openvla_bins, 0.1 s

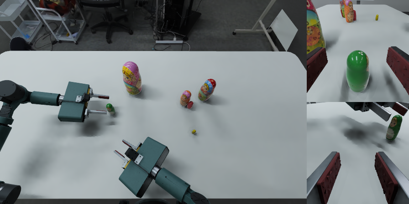R -108 159 502, -78 -30 55, 56 -73 39, 34. L -195 10 584, 96 11 24, 2 88 -48, 60. Base. Head 0 62. Camera 589, 0 -47 -88

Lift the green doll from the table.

128 128 128 128 128 128 102 130 129 130 128 128 128 171 128 128 128 128 128
